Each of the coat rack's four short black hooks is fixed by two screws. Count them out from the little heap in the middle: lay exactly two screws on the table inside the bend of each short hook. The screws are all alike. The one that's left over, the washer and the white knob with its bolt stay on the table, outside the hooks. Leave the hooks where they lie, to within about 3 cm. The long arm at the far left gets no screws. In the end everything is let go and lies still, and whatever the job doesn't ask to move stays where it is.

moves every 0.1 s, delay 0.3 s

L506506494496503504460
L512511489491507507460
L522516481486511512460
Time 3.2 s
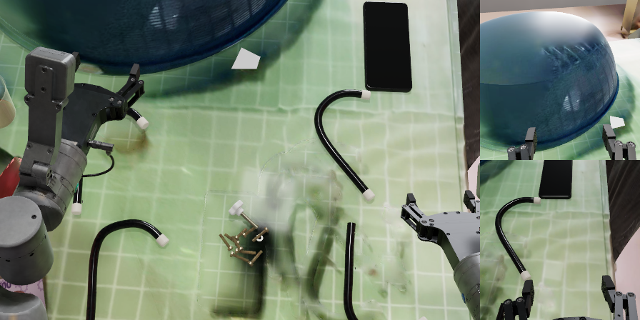C567 R566713326495558581600502505071e578703199 L457681360520527594598500479070e436705233

L528521476482514516473
L531523473481516518485
L525525473479516521494e405415552
L527534467474518524500e418393564
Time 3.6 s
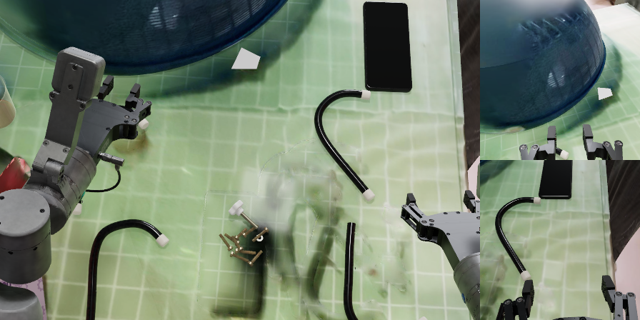C567 R566713326495558581600502505071e578703199 L466689352529548583593507463019e426700238

L525545460469520529500e438379572
L518552456466520533500e463370575
L509555456465519536500e491367574
L503552461467517536500e520371569
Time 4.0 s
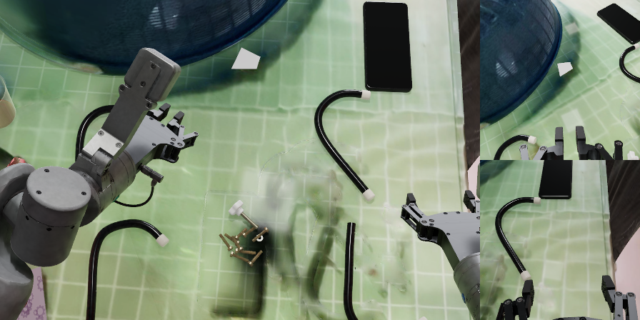C567 R566713326495558581600502505071e578703199 L480692346536562569583511446013e408684250

L503547466470517535500e548378563
L507543471473517533500e573391554
L510538476476517530500e595410542
L508527488486512522500e578445524
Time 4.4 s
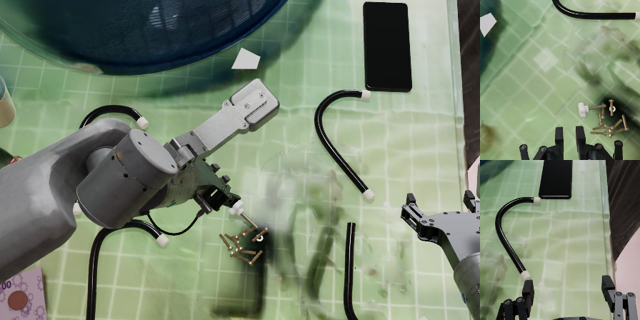C567 R566713326495558581600502505071e578703199 L494711328525593527560507420013e411649274

L507517496495507513500e551477510
L504509498498502504500
L501503500
L499500502
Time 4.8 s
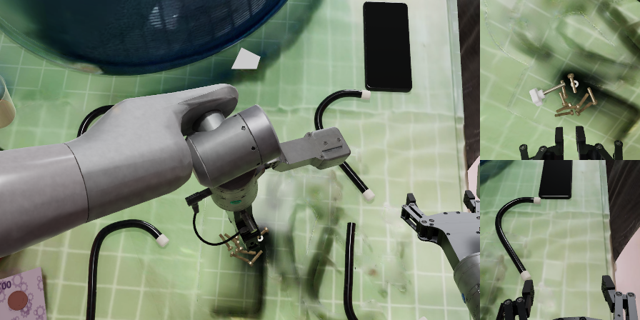C567 R566713326495558581600502505071e578703199 L498722320502600501544500410013e432626286

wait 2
L503503500500497500500
L506507498500493500500
L514513495500489500500
L518517493500486500500e527493502
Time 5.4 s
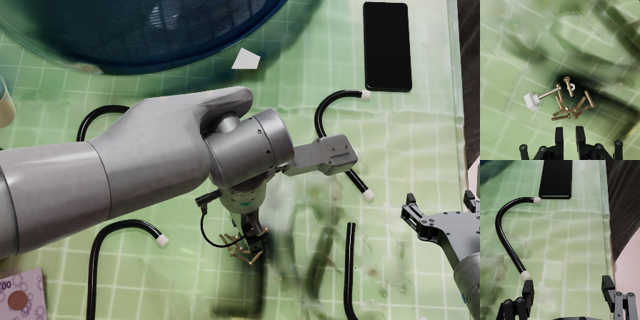C567 R566713326495558581600502505071e578703199 L499724320500600500544500410013e437625287

L519522493500485501500e531494501
L515522498502486503500
L510525497500492501500
L505526496
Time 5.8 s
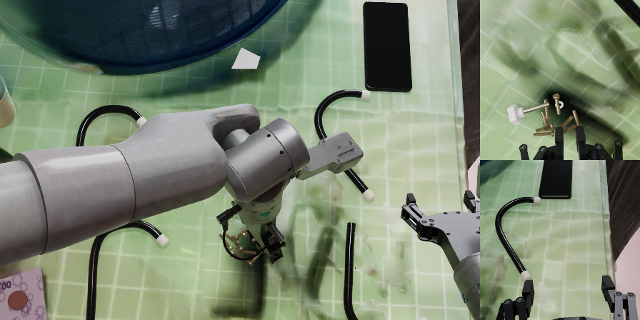C567 R566713326495558581600502505071e578703199 L506730317500600500562500421013e443627288

L501518498
L501510497e496516501
L500506499e494514501
L502506497
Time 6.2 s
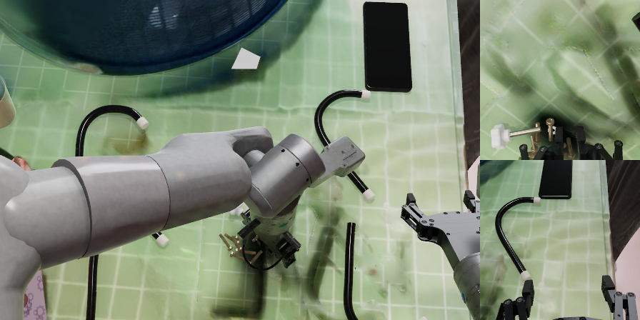C567 R566713326495558581600502505071e578703199 L509738317500600500567500426013e449630288

L501505497
L500504497
L500504496
L500504496
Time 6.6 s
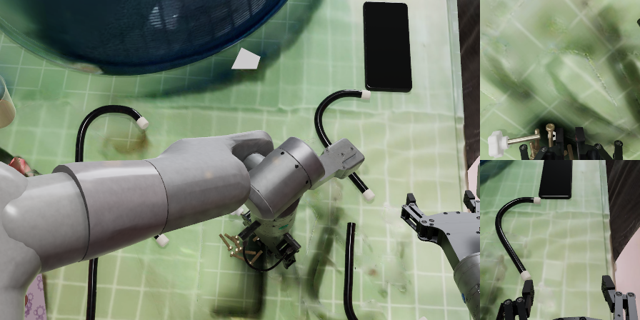C567 R566713326495558581600502505071e578703199 L509740318500600501567501426012e448633289

L500504496
L500504496
L500504496
L500504496
L497502494
L494499491
L492500489
L492501492
L495502496
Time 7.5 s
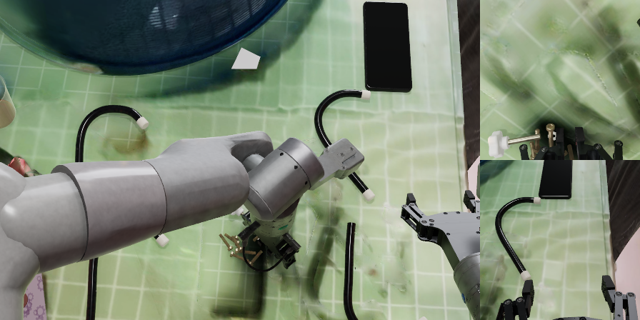C567 R566713326495558581600502505071e578703199 L508740317500600501567501426012e447633289

L497503498
L498503499500500500488e496507500
L498503498500500500488e496507500
L500502497499500500495
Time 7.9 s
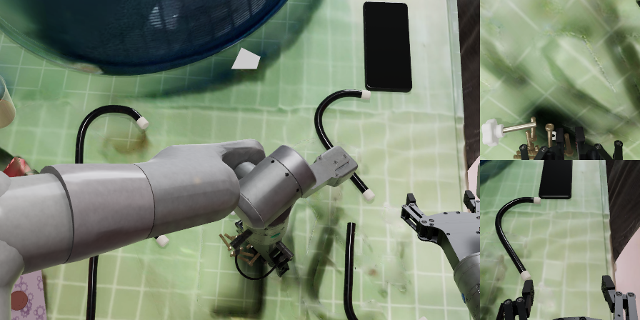C567 R566713326495558581600502505071e578703199 L506740315500600500567500426012e445632289

L501501497
L501496497
L501491497
L500484498
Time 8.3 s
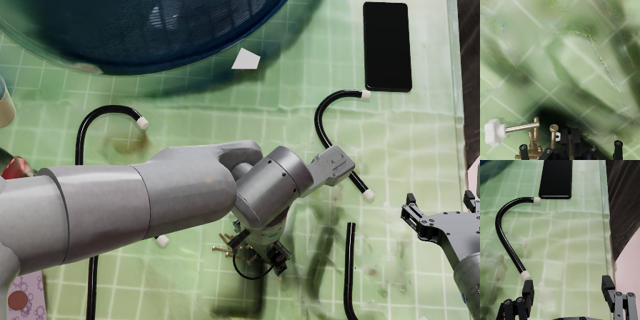C567 R566713326495558581600502505071e578703199 L506740315500600501567501426003e444633289

L500478499
L497476497
L494477495
L496486496
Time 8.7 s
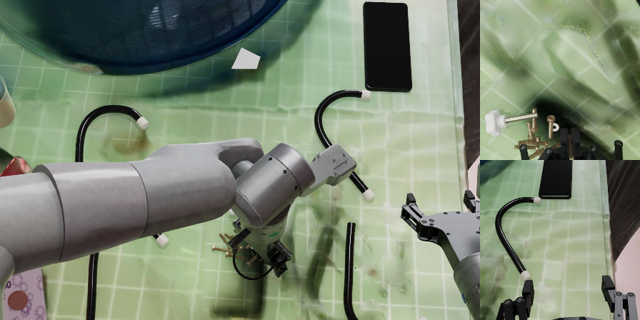C567 R566713326495558581600502505071e578703199 L505735314499600500567500426003e443630288

L499494499
hold
hold
hold
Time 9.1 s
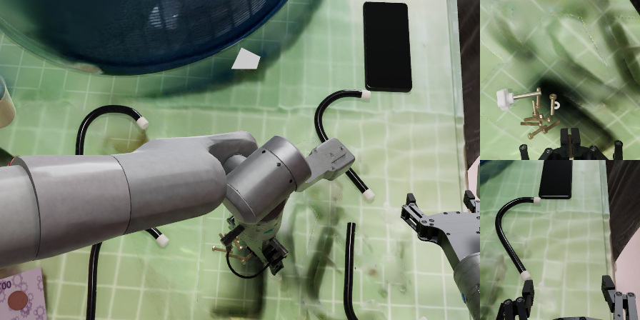C567 R566713326495558581600502505071e578703199 L504730313499600500567500426003e440625287

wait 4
L492500508501502500498
L483500517502503500498
L470501529503503499498
L462501537503505498498
L457502540503504498498e477500495
L458502539503504499498e485492495
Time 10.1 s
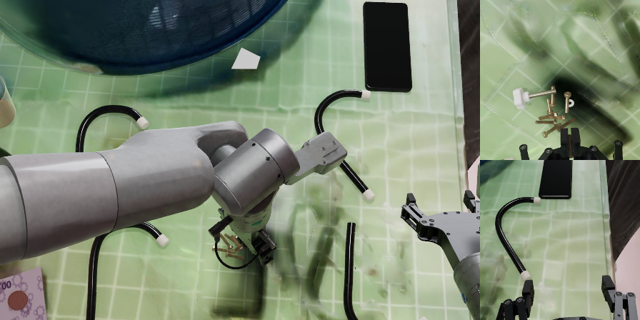C567 R566713326495558581600502505071e578703199 L497729320500600504563503422003e435626287

L455500543504505500498
L455500543504505499498
L455501543504505499498
L455500543504505500498
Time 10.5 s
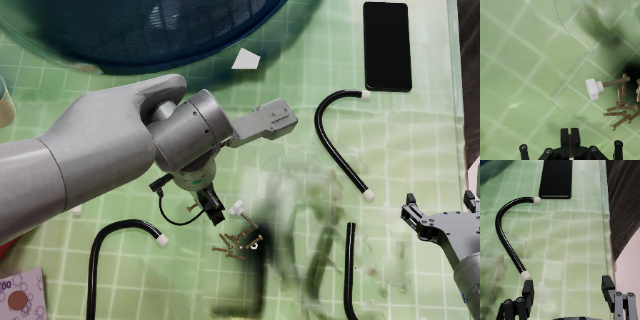C567 R566713326495558581600502505071e578703199 L483729334502600508557505418003e428626285

L454500544505505500498
L454500544505505500498
L458512538503504500498e499527503
L463523533502503500498e505539504
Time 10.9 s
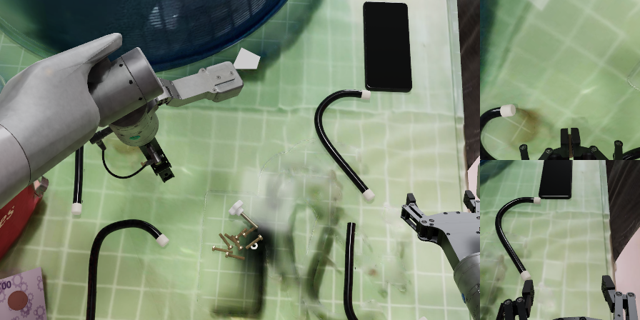C567 R566713326495558581600502505071e578703199 L463729353506599514549510413003e425627284

L481529516
L493527506
L502517500500501500514
L501507499500500500508
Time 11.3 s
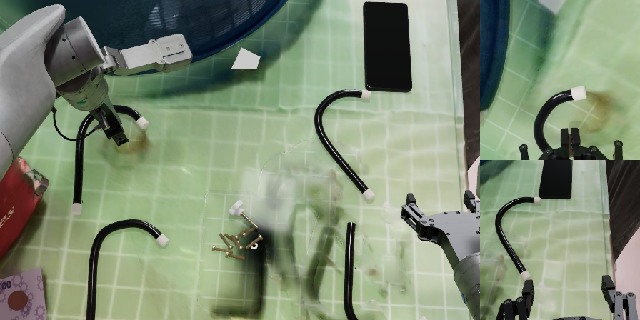C567 R566713326495558581600502505071e578703199 L448735366507598518545513412003e426635285

L501500500500500500506
L501499499
L501488498e492495498
L502476498e487488496
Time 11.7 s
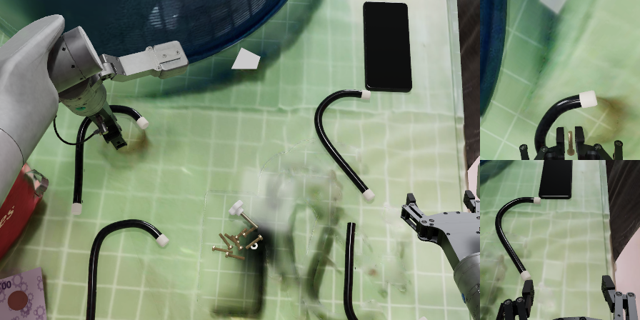C567 R566713326495558581600502505071e578703199 L449739366507598518545513411011e428639286

L515474484499506500500
L527479468498512502500
L535489457497517503500
L535496455497518503500
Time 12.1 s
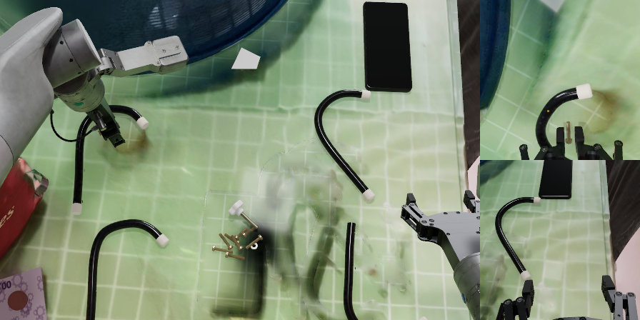C567 R566713326495558581600502505071e578703199 L450733364506598517543512411011e425636285

L535501453496519503500
L534501453496519504500
L535501453496519504500
L536501453496519504500e508497502
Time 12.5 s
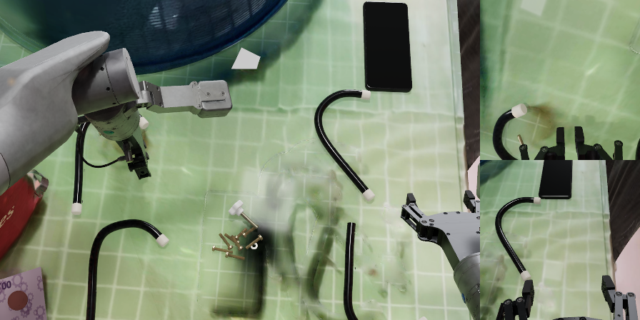C567 R566713326495558581600502505071e578703199 L465729346506599511518509402011e421627283

L535501454496519504500e510499503
L538501453496519503500
L529501463497515502500
L520500475498510502500
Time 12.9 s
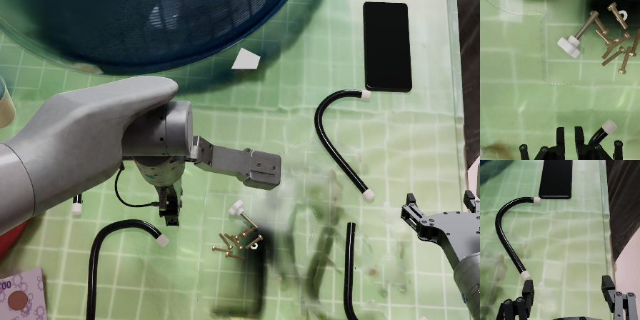C567 R566713326495558581600502505071e578703199 L479729328502600504492504400011e424624284

L509500489499505501500
L504500496
hold
hold
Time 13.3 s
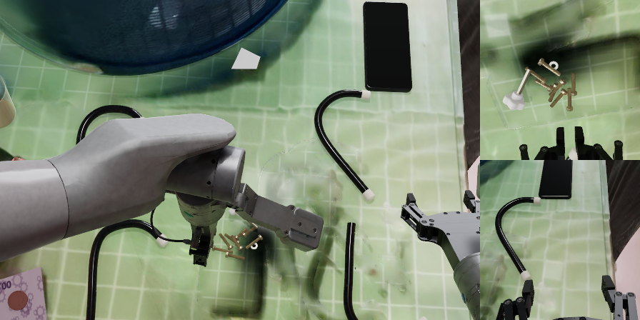C567 R566713326495558581600502505071e578703199 L488730317500600501477501403011e428623285

hold
L500510500500502500500
L501520500500504500500
L500527498499503501500
L500527497
L500519498
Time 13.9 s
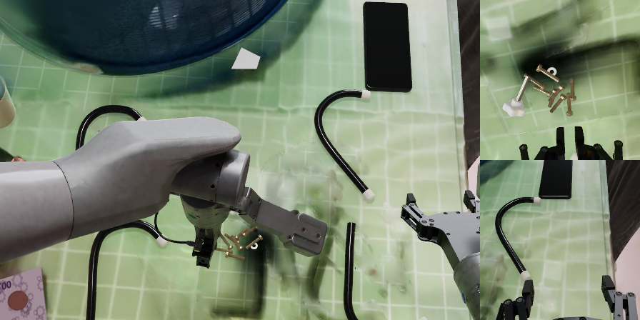C567 R566713326495558581600502505071e578703199 L489733318500600501473501404011e430624285

L499511498
L500505499
L500504499
L500504499500501500489
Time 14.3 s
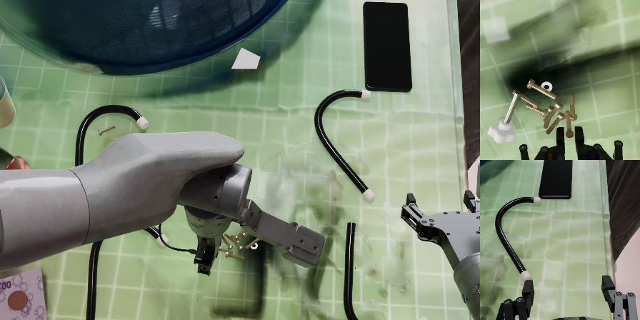C567 R566713326495558581600502505071e578703199 L489740317500600501472501404011e432629286

L499503499500501500489
L499502498
L499502498
L499497498
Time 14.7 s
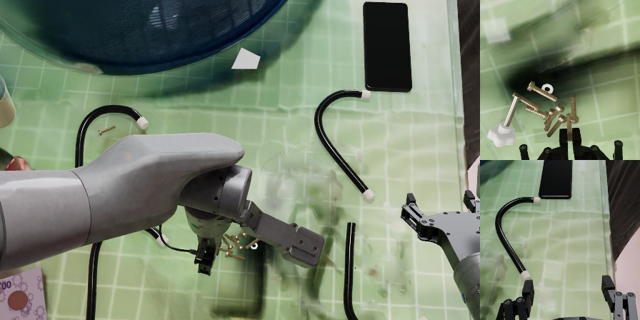C567 R566713326495558581600502505071e578703199 L489740317500600501472501404004e432629286

L499492498
L499484500
L500479500e492492497
L501477501e492491497
L502479500
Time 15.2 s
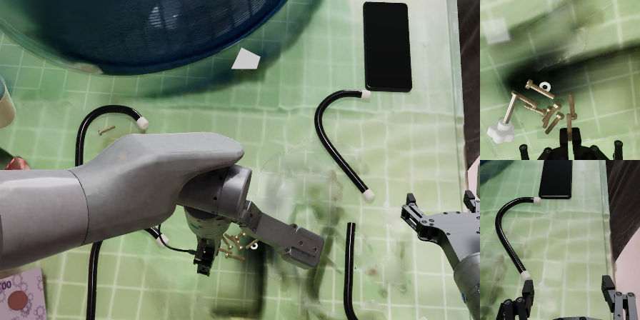C567 R566713326495558581600502505071e578703199 L488738317500600500471500404004e431628286

L501487501
L500495500
hold
hold
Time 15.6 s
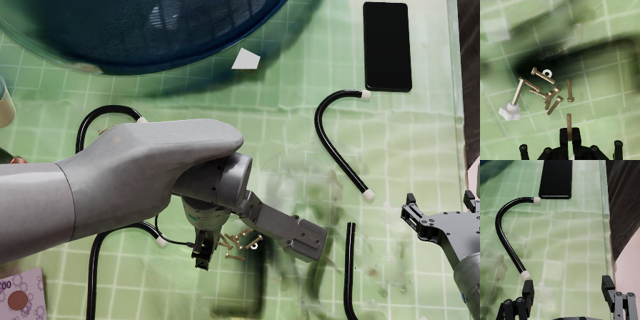C567 R566713326495558581600502505071e578703199 L488730317500600501471500404004e429624285

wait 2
L490500501
L480500501
L463501502
L453501502
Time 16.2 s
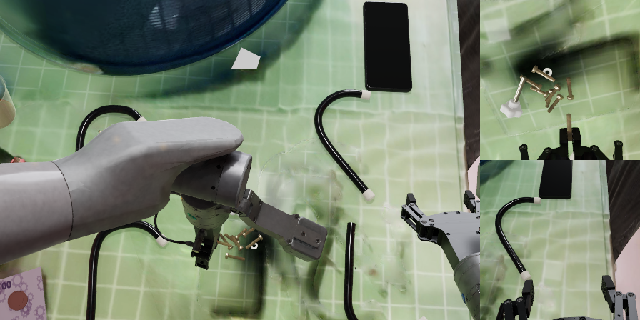C567 R566713326495558581600502505071e578703199 L488729317500600501471501404005e428623285

L446501503
L445501503e460503480
L453513502e467513484
L465527500
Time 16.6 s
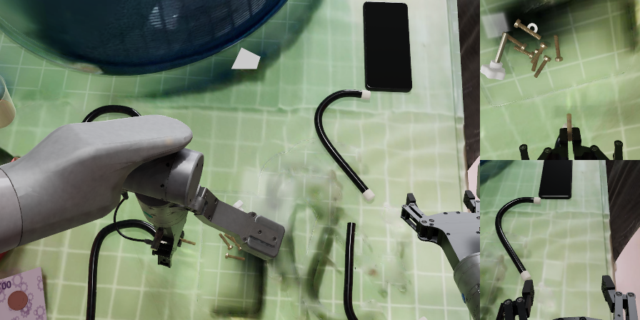C567 R566713326495558581600502505071e578703199 L471730318500600501471501404005e417623280

L482528498
L491523498
L499513499499500500514e498514500
L499507498499500500507e497511499
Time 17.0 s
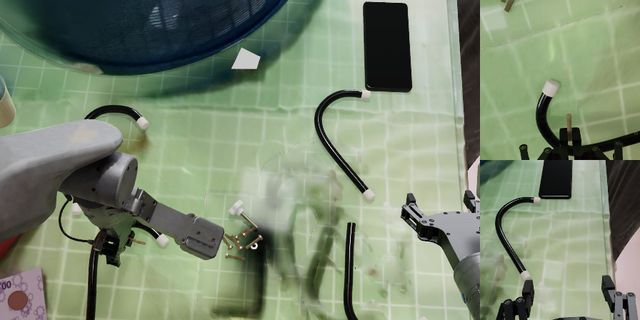C567 R566713326495558581600502505071e578703199 L456737319500600501472501404005e407626275

L501501499
L500499500
L501487500
L502476500
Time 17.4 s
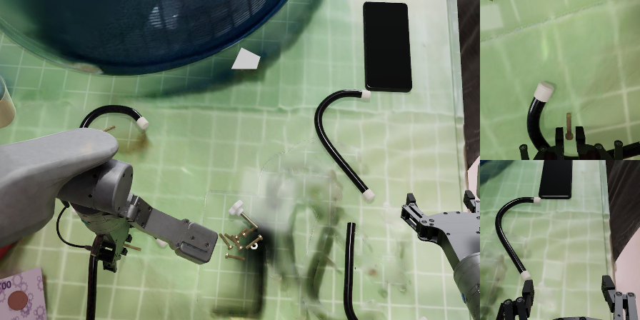C567 R566713326495558581600502505071e578703199 L455740318500600500472500404012e406629275

L522474499
L541478496501498500500
L556487493e526507517
L559496493500499500500e531514519
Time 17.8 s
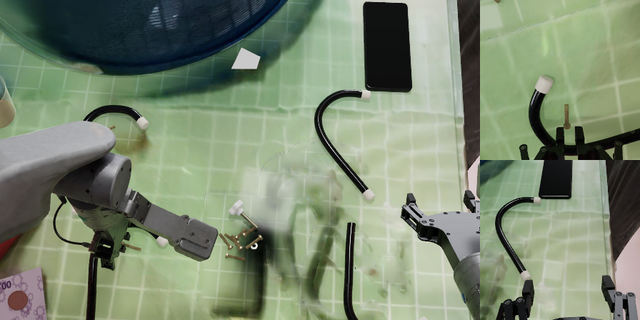C567 R566713326495558581600502505071e578703199 L457734318500600500472500404011e407627275

L560502489499498499500
L559502490500498499500
L545501493
L533501495500500500500
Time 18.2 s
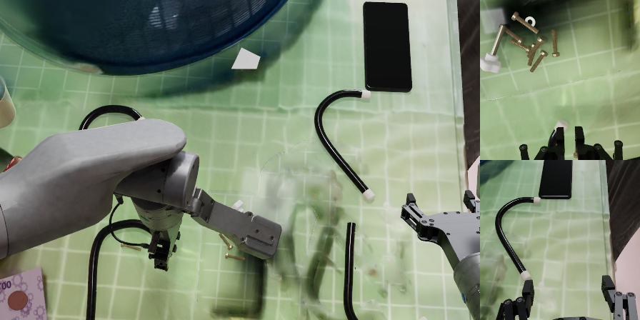C567 R566713326495558581600502505071e578703199 L477729316499600501476500403011e416629281

L516501498
L507501498
hold
hold
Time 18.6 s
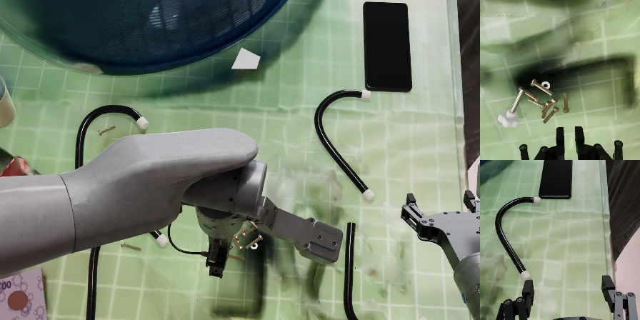C567 R566713326495558581600502505071e578703199 L494729314500600501477501403011e427632286

L506510498
L512518497
L510525495
L506527497
L502519498
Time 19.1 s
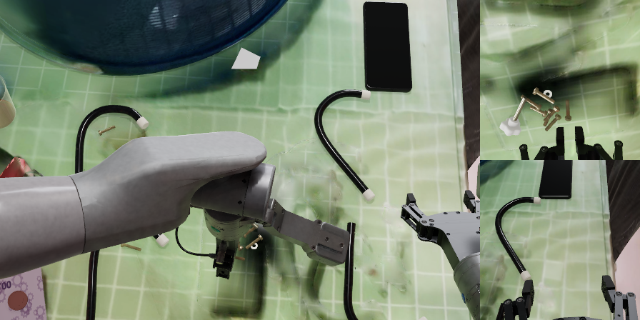C567 R566713326495558581600502505071e578703199 L496733313500600501478501403011e429635286

L500511498
L499505500
L499504499
L500503499500500500489
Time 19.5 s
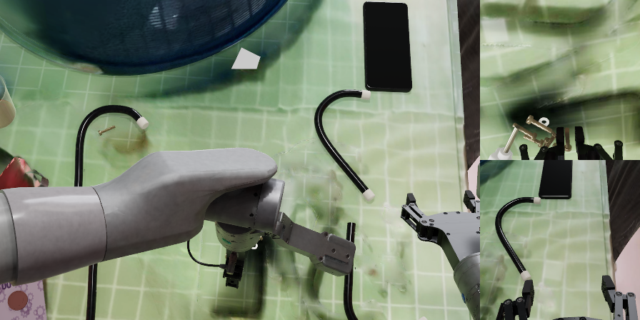C567 R566713326495558581600502505071e578703199 L498740313500600501478501402011e432639287

L500503500500500500489
L499502500499500500495e503495501
L499501500e503494501
L499496500
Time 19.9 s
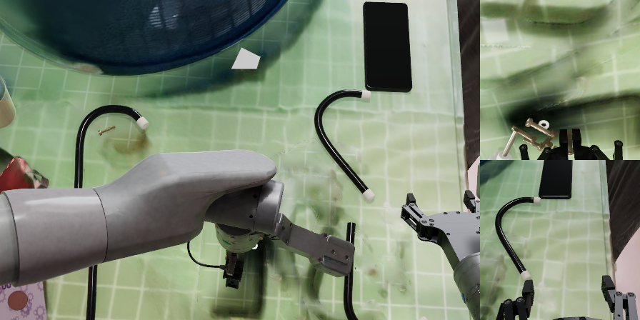C567 R566713326495558581600502505071e578703199 L498740313500600501478501402004e432640287

L499491500
L499484500
L498479501
L494477503
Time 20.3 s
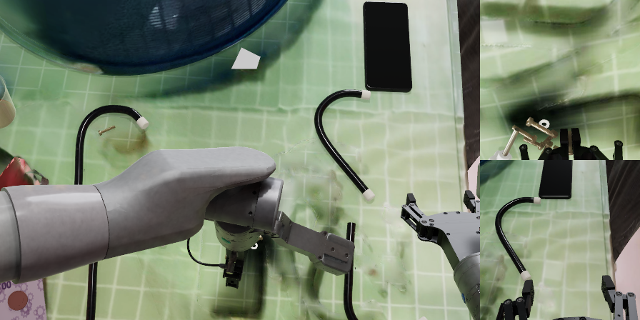C567 R566713326495558581600502505071e578703199 L498740313500600500478500402004e433638287

L490477504
L493486503
L498495501
hold
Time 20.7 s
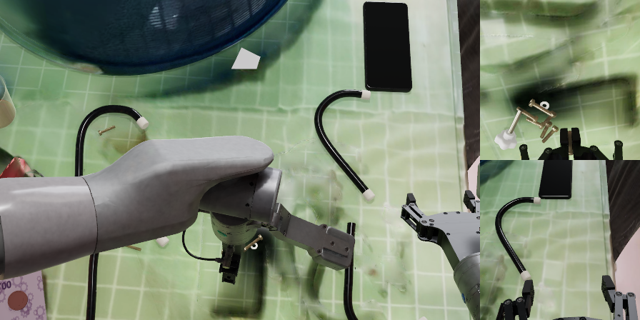C567 R566713326495558581600502505071e578703199 L495731313500600500478500402004e431633287

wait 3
L491500509501496499497
L483500518502492499497
L470500532503487498497
L463500540503483497497
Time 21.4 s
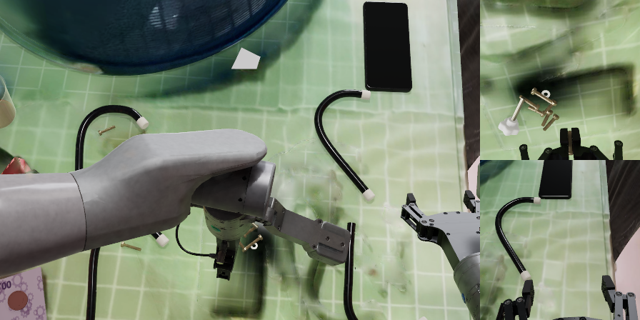C567 R566713326495558581600502505071e578703199 L494730314500600500479501402004e427631285

L457500545504481496497
L458501545504481496497
L458501544504481496497
L458501545504481497497
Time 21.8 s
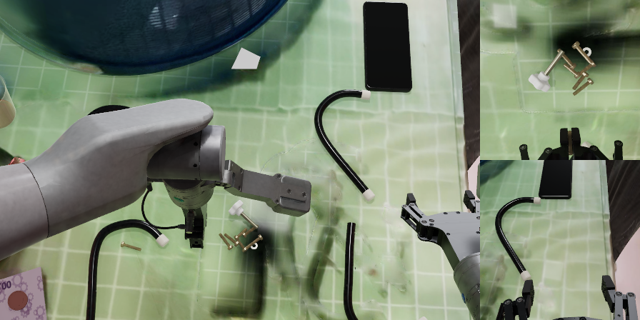C567 R566713326495558581600502505071e578703199 L480729329504600506501506400004e420633283

L458501544503481497497
L458501544503481496497
L461510541503484497497
L465520537503487498497
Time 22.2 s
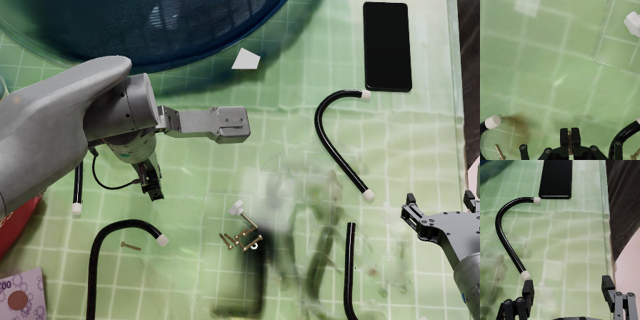C567 R566713326495558581600502505071e578703199 L463729347506599512527510404004e415636281

L481526520501493499497
L492526507
L500516500500500500514
L501507499500500500508
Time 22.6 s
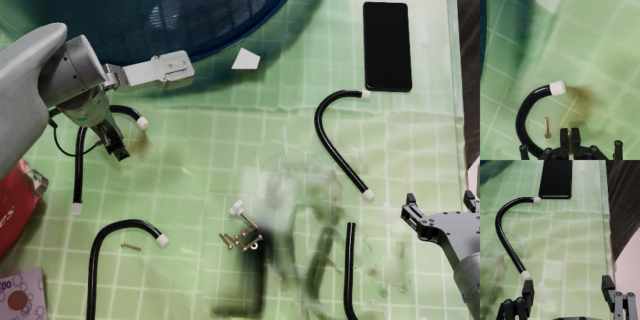C567 R566713326495558581600502505071e578703199 L450734360507598517544513411004e416641281

L501500500500500500505
L500499500
L501489499
L501479499
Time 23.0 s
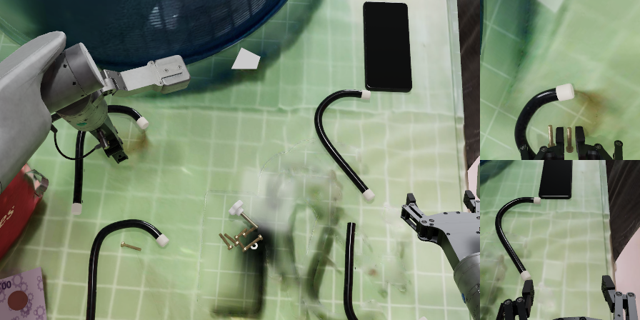C567 R566713326495558581600502505071e578703199 L449739361507598518544513411011e418643282

L513475489499499500500
L525476479498497501500
L538486471497497501500e496501498
L541494468497497500500e500509500
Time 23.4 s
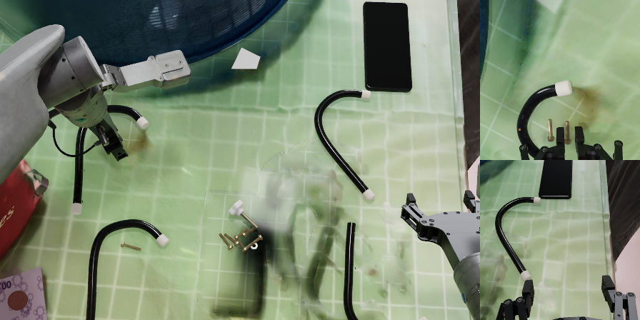C567 R566713326495558581600502505071e578703199 L450734359506598517545512412011e417642281

L543502463496496500500
L542502463495496501500
L545502463495497500500
L540500467497497502500
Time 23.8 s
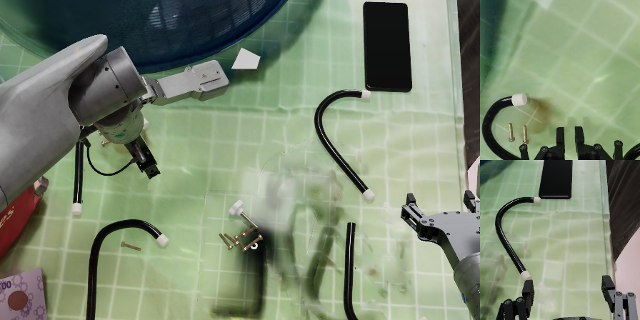C567 R566713326495558581600502505071e578703199 L466729346503599513551509415011e417640281

L537499467497497504500e527476510
L539500465496497503500e528484509
L538500468497497503500
L536500469497497502500
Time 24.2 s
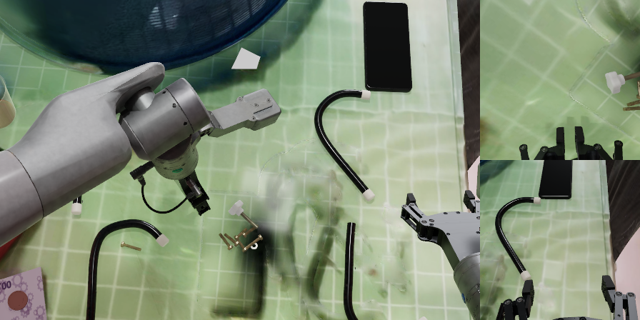C567 R566713326495558581600502505071e578703199 L482730333503600506557503418011e422637284

L529500476498498501500
L519500484499499501500e524480503
L508501493e516483501
hold
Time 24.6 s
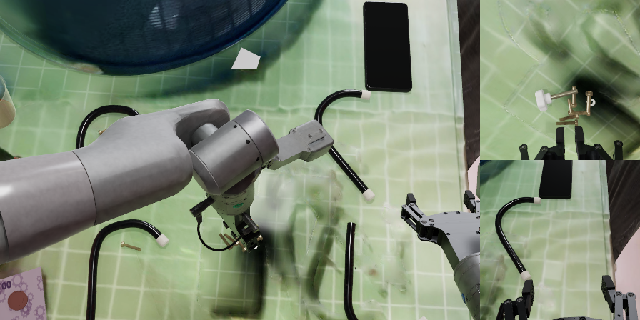C567 R566713326495558581600502505071e578703199 L499729319501600501561500421011e433632287

L498500501
hold
hold
hold
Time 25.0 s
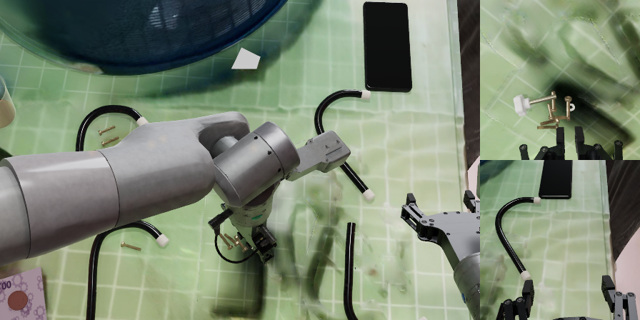C567 R566713326495558581600502505071e578703199 L501730317500600500561500421011e438629288

hold
L509508504500502501500
L517515508500504501500
L517524504499503500500
L510529502e520512501
L504522499e515502500
L499511501
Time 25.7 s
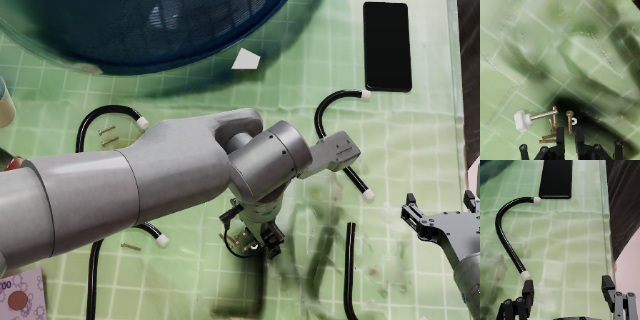C567 R566713326495558581600502505071e578703199 L505733320499600501559501419011e442632288

L499504501
L501503500
L500503499500501500489e506494500
L500502499500501500489e507492500
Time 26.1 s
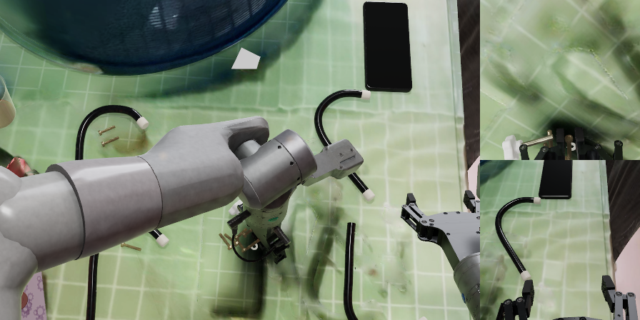C567 R566713326495558581600502505071e578703199 L506740320499600500559501419011e447634289

hold
hold
L501495500
L501490499
